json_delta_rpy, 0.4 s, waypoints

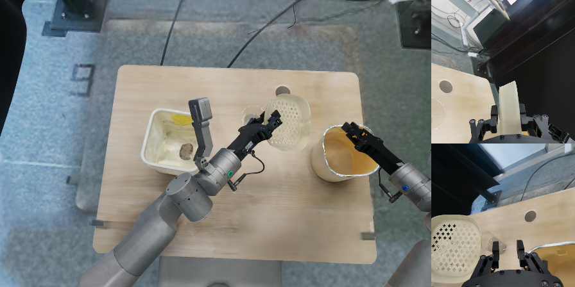R 495 -296 223, 79 50 -34, 24 -77 -59, 25. L 506 -95 258, 75 -63 -20, -25 -54 80, 29. Camera 262 19 890, 27 1 -96, 2 -100 0

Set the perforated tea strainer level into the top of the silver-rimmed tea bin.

{"right": {"position": {"x": 15.0, "y": 10.0, "z": -5.5}, "rotation": {"roll": 0.2, "pitch": 0.2, "yaw": 0.0}, "grip": 0.34}, "left": {"position": {"x": 1.9, "y": -27.6, "z": -11.9}, "rotation": {"roll": -3.6, "pitch": 0.5, "yaw": 1.0}, "grip": 0.31}}
